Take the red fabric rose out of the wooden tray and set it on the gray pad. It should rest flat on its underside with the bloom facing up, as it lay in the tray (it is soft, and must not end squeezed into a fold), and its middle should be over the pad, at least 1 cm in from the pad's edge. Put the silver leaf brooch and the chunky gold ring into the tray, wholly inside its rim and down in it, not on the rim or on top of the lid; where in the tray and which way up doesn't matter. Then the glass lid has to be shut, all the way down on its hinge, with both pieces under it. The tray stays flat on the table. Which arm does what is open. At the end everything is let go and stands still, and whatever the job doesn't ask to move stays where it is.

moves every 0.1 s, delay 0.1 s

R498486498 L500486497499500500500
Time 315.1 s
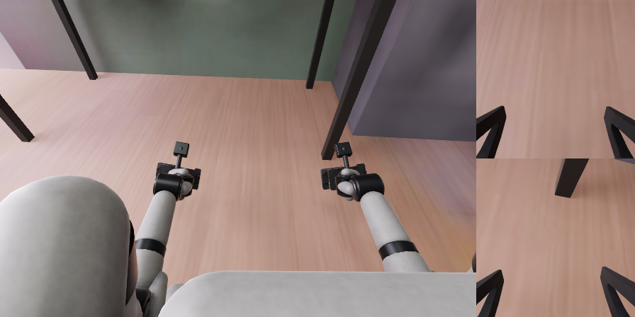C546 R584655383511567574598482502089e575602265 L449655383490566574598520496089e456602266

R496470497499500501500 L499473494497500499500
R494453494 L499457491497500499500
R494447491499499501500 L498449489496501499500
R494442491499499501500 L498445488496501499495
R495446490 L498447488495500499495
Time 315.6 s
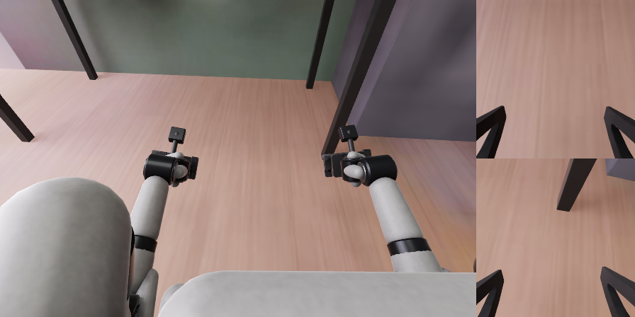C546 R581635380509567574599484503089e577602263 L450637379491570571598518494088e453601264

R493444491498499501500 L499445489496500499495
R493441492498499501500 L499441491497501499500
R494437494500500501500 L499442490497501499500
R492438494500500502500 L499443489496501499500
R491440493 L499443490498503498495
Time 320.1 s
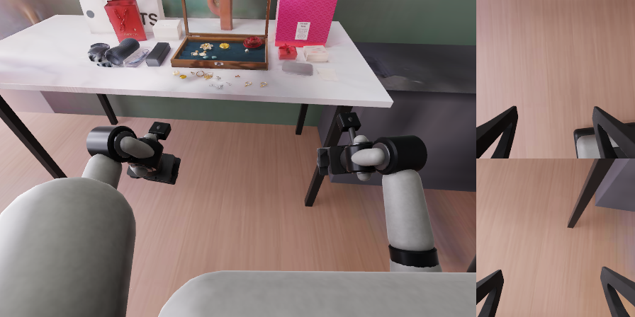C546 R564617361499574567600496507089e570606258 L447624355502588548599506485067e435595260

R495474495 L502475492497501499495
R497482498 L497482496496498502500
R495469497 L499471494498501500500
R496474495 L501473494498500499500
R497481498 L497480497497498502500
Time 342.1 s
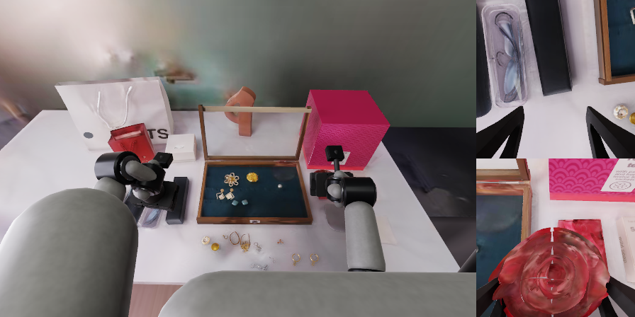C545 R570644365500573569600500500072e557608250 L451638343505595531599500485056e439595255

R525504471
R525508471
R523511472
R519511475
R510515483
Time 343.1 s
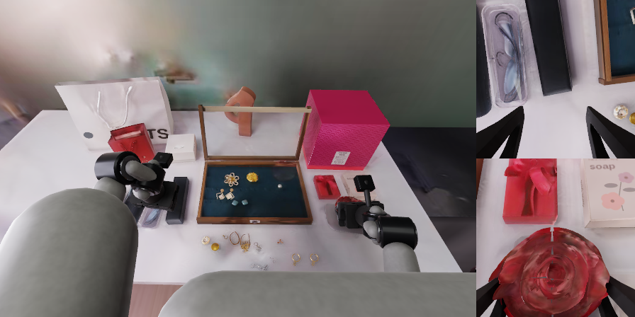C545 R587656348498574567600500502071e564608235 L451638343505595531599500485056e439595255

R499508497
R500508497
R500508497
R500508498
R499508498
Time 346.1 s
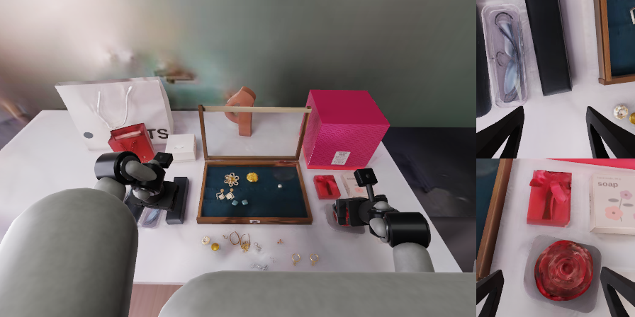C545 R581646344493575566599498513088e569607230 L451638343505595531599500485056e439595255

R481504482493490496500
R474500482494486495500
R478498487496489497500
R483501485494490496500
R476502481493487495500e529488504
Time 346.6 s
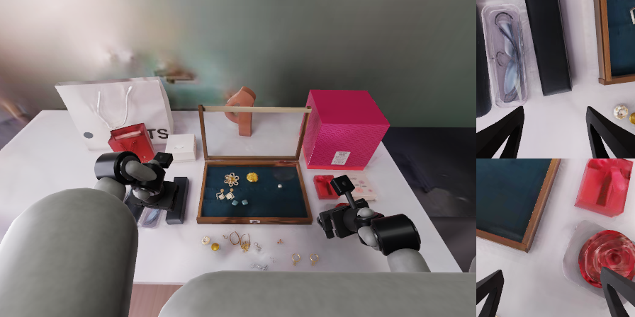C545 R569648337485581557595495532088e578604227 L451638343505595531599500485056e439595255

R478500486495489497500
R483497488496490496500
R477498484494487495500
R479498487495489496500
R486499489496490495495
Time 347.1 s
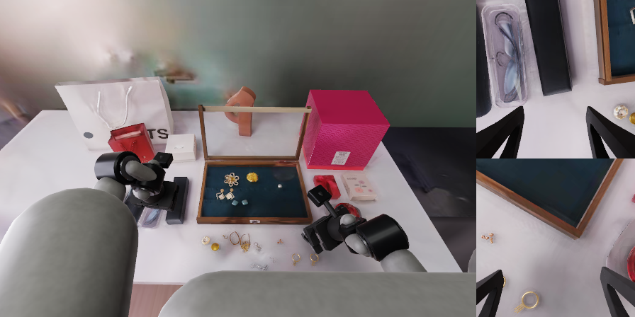C545 R555650328477587544585496552088e588600229 L451638343505595531599500485056e439595255

R480501485496488494495
R479502484495489496500
R485503486496491495491
R483503485496489494495
R480505483495489495495e512489521
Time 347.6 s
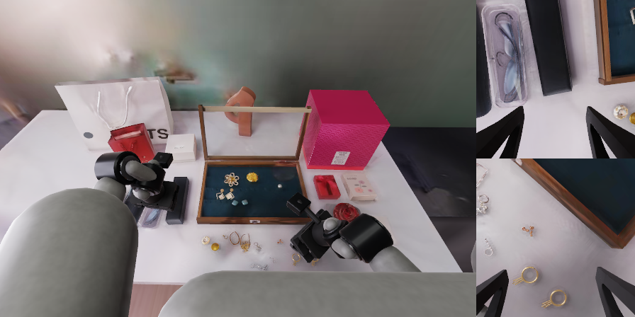C545 R543651321473590534573496568078e594596235 L451638343505595531599500485056e439595255

R484506485496490494490e510489524
R482505485496489494495
R479504482495489496493
R484505486496491495490
R486503490497492495495
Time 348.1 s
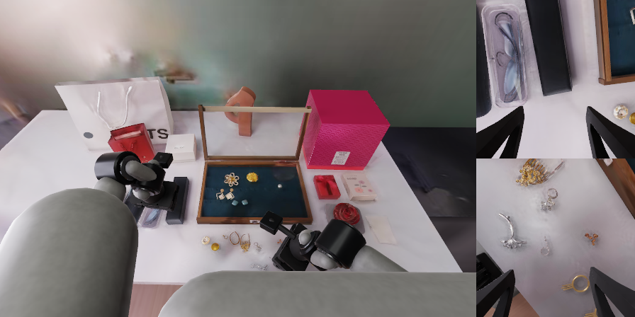C545 R530655311473594521558499581065e597593245 L451638343505595531599500485056e439595255

R485502490497492496493
R490501493498494496494
R496500497499496497495
R496500497499497497493e500494513
R496501495499497497495e500494514
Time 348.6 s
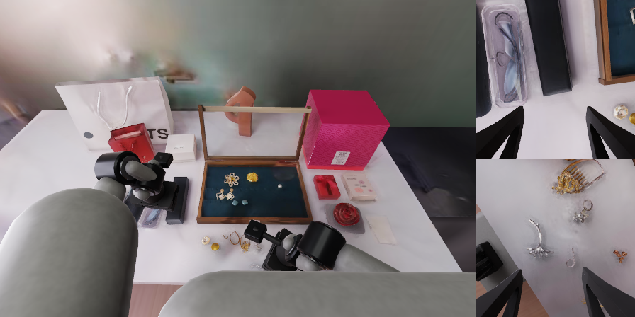C545 R523656308474596515549500587052e595592252 L451638343505595531599500485056e439595255

R495500495498497498500
R497499497499497498500
R497500495498497498500
R497500494498497498500
R497501494498498498500
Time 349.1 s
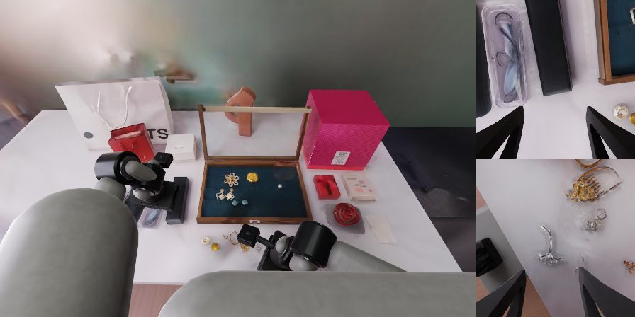C545 R520657306475596512544500590048e595591256 L451638343505595531599500485056e439595255

R499500496
R502499497
R504499498
R504499498
R504499498
R504499498
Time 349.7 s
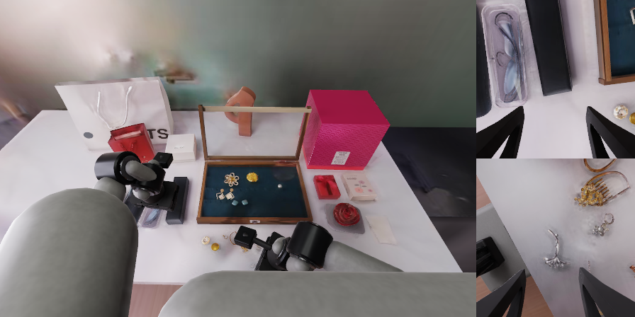C545 R519658305475596511543501590048e594591257 L451638343505595531599500485056e439595255

R502499498
hold
hold
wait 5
R500505503499499497495
R499510504498499495495
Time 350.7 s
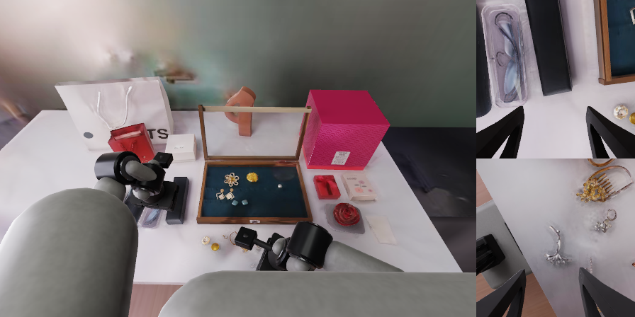C545 R519658304477597509543501590047e594591257 L451638343505595531599500485056e439595255

R498508505499500496500
R497505504
R498507503500500499500
R499508502499500498500
R497505502
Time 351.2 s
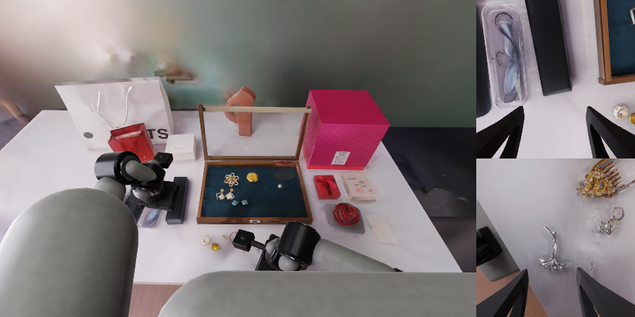C545 R520663305483598507543501590043e591592260 L451638343505595531599500485056e439595255

R496504503
R498506502
R498506502
R496502502
R495500502e500497504
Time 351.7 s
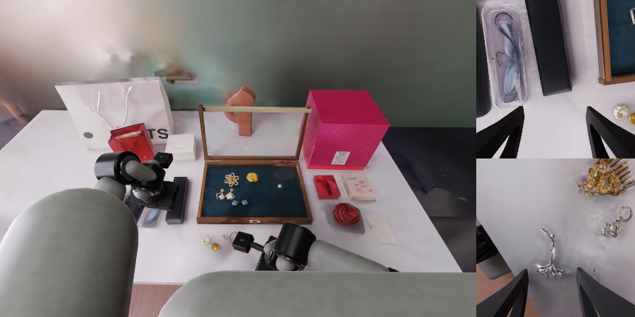C545 R521666305485599506543501590043e589592261 L451638343505595531599500485056e439595255

R495499502e500497504
R496500502
R496500501
R496500501
R497499501
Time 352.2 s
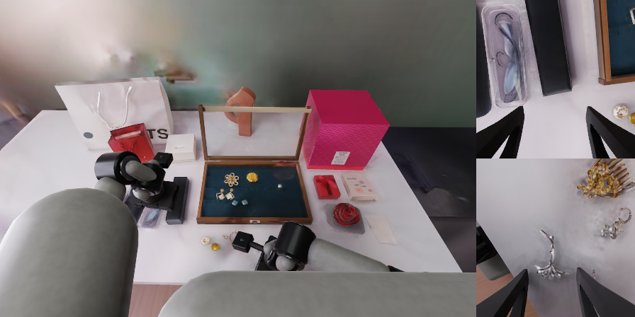C545 R520666306485599506543501590043e589592262 L451638343505595531599500485056e439595255

R498499501
R498500500
R498500500
R498499500
R498499500
R498500500
R498500500
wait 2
R499499500500500500495
R499499500500500500495
R498499500500500500491
R498499499500500501491
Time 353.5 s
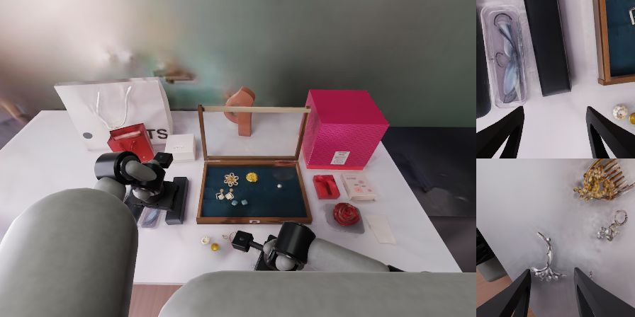C545 R520666306484598507543500591038e589592262 L451638343505595531599500485056e439595255

R499499499500500501491
R501499499499500500491
R500498500500500500491
R501499499500500500491
R501499499500500500495
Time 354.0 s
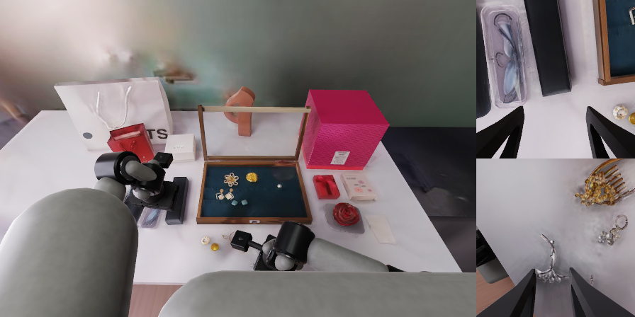C545 R519666307483598507542500591030e589592262 L451638343505595531599500485056e439595255

R501499500500500499495
R501499500500500499495
R500498500500500500505
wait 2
R500487502501500502500
R499474505502500504500
R505467518502503505500
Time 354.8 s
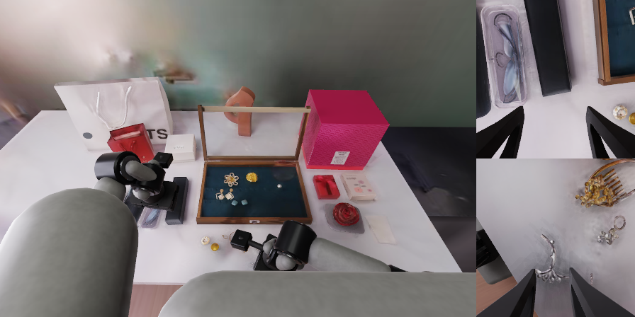C545 R518663306481598508542501591030e590592262 L451638343505595531599500485056e439595255

R513468530502505504500
R519480539502507502500
R516492535500507500500
R515498532499507499500
R512497533500507500500
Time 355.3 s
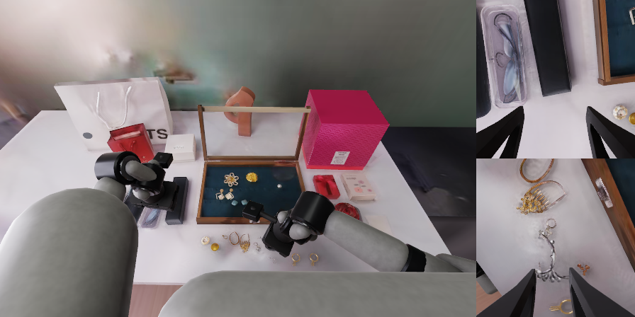C545 R524654321477597512550501587030e594588265 L451638343505595531599500485056e439595255

R512495536501508501500
R512497534500507500500e497492517
R511497534499507500500e496490520
R512494540502507501500
R511492541503507501500
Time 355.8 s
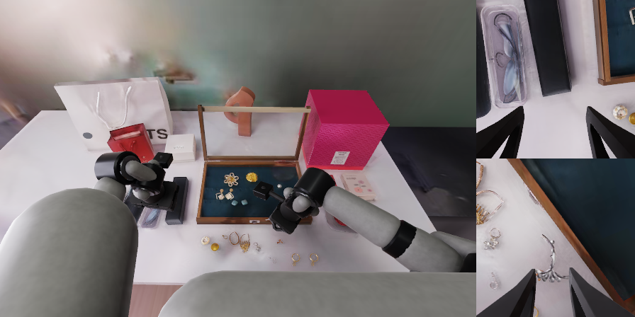C545 R532654336480597513561501579030e591586272 L451638343505595531599500485056e439595255

R510495536501506501500
R508496536500507502500
R509494537501507501500
R503494524501503501500
R500503516500501500500
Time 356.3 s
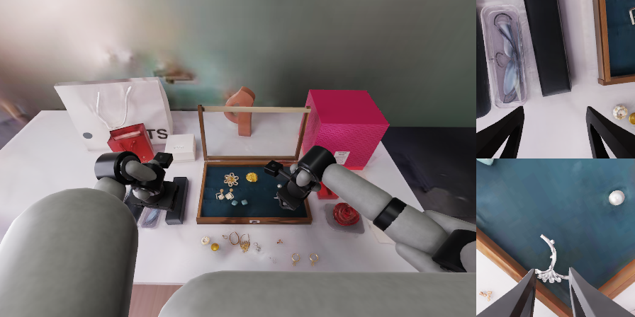C545 R538654352482597516570501572030e587584280 L451638343505595531599500485056e439595255

R502511514499502499500
R504513514
R500508512500501500500
R500502511e495493509
R500501509e497493507
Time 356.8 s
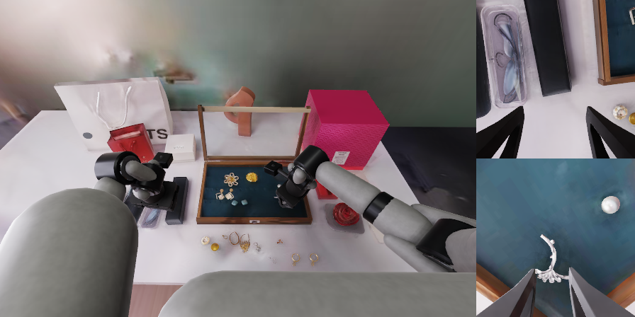C545 R540660356484598513572502569030e583583284 L451638343505595531599499485056e439595255

R499502507502500499500
R498506502
R497506501
R498505503
R500506503500500500500
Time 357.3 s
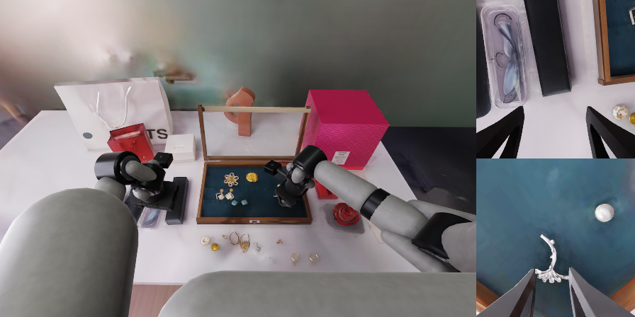C545 R540662358485598514572501569030e582582285 L451638343505595531599499485056e439595255

R500503503
R499499503
R498498503
R498498503
R499498503
R499497503
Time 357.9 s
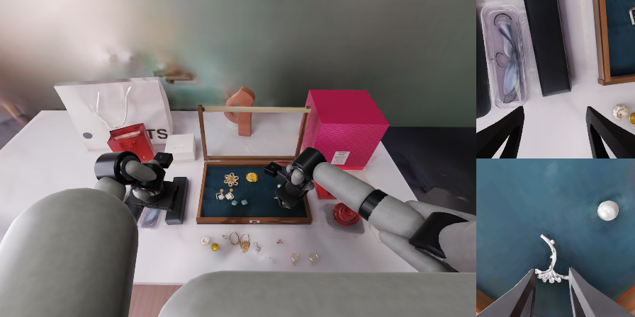C545 R540664358485598514573501569030e581582286 L451638343505595531599499485056e439595255

R499498502
R500498502
R499498501
hold
hold
R500499501500500500518
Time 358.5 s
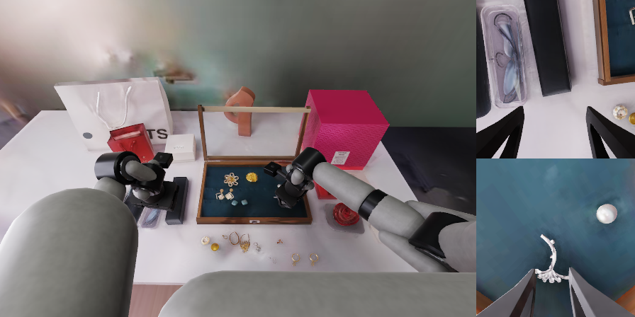C545 R540663359485598514572501569030e581582286 L451638343505595531599499485056e439595255

R500499501500500500518
R500499500500500500512
hold
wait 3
R501486500
R500472500
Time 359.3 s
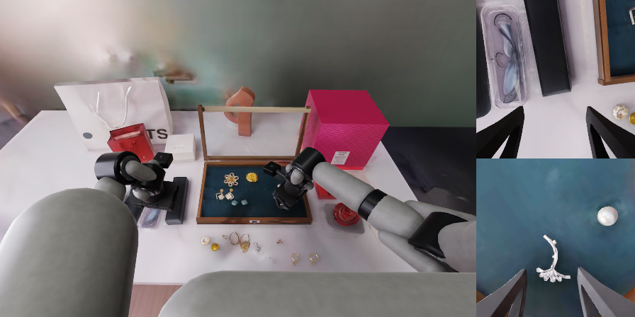C545 R539663359484598515572501569046e581582286 L451638343505595531599499485056e439595255

R504463498500501500500
R510462499501502500500
R513472497
R525482497502505501500 L502500499500503500500
R533488495504507503500 L503501498500507500500
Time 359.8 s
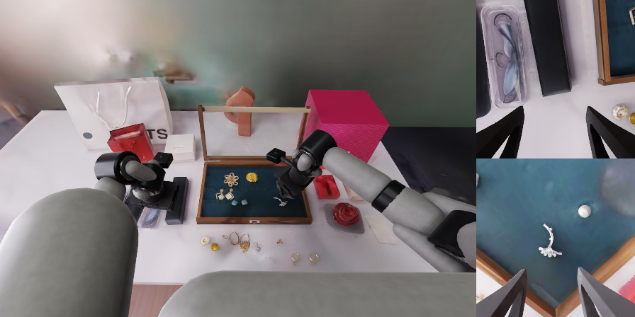C545 R541647359483597518573500569046e588580284 L452638342505595531599500484056e438594255

R540492493504508503500 L504502497500508501500
R538501488503507503500e528499475 L504501497500509501500e485487499
R536501490504506504500e527498474 L508501498500512500500e482483500
R538497495505507504500 L507501498500513501500
R539497494505507504500 L505501498501513502500
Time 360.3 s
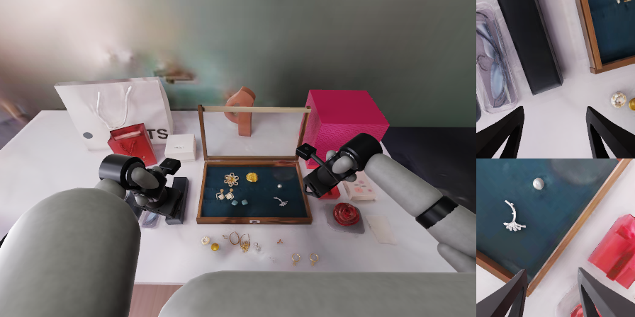C545 R559643358480593530581498559046e600581272 L455641340511596528595498468056e431588254

R534499490505506505500 L505500498501513502500
R534500490505506504500 L505501497500513501500
R535500491504506504500 L505500497500512501500
R534499492504506505500 L505500498501512501500
R533499492505506505500 L507501498501513501500e486471509
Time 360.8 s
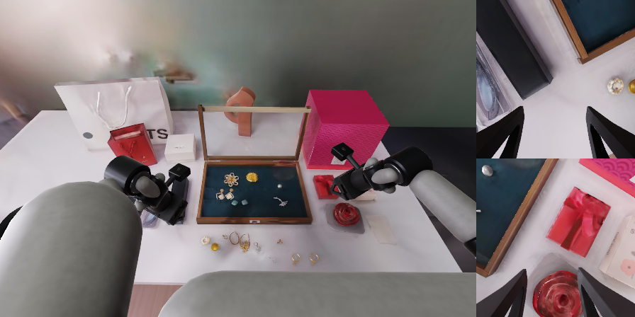C545 R579641357479588543588498548046e608582258 L458644338515596524586499449056e421576257

R530499492505506505500 L508502496500516501495e487469511
R528501491504506505500 L506502497500517502495
R515501493502503503500 L504503497501518502500
R502501495 L509504496500518501500
R494500498 L507505495500518502500
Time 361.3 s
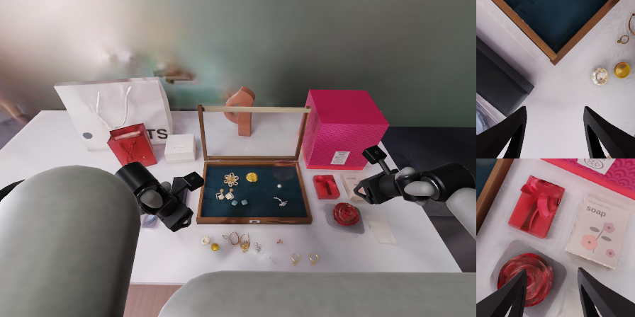C545 R594640355480583552592498539046e610582248 L464647334521596519567500426051e417565261

R494499499 L508504497500518501500
R495499498 L508504496500518501500
R497498499 L508504496500518501500
L509504495500518501500
L508505495499518501500
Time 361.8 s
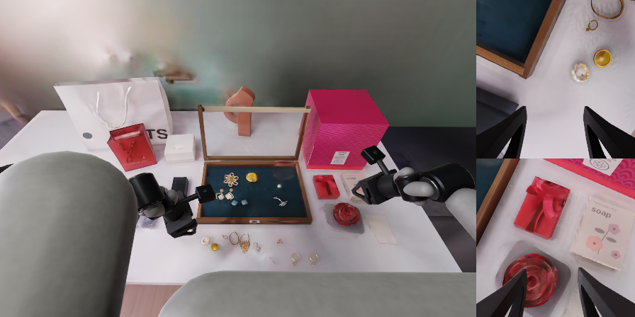C545 R592640355478583552592499540046e610582248 L469650331524596511539500408051e417561263

L509505495499519501500
L509504495500517501500
L508501497500511500500
L506502498500509500495
L505503498500510500495
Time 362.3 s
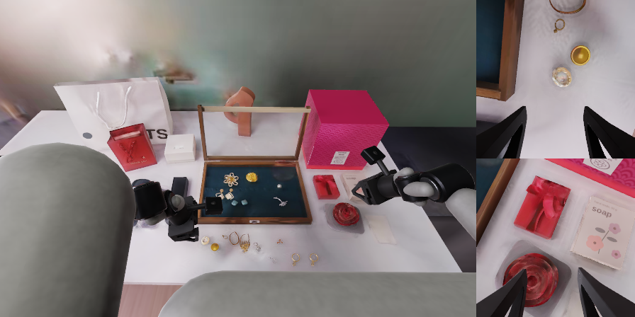C545 R592640354478583552592500540046e611582248 L472653328525597503514500401050e417559265

L508503496499510500500
L506502497499508500500
L506501498500508500500
L505502498500509501500
L505502497500508500500
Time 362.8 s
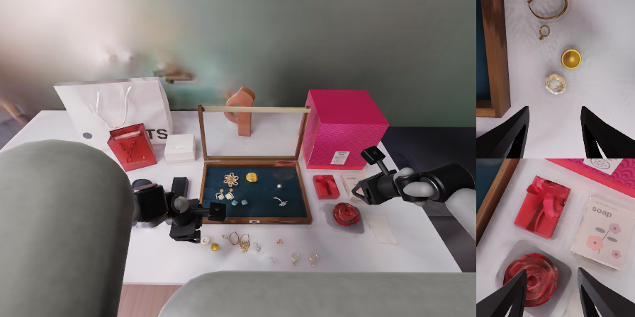C545 R592640354478583552592500540046e611582248 L474655327524597499498500400046e418560266

L504500499500504500500
hold
hold
hold
hold
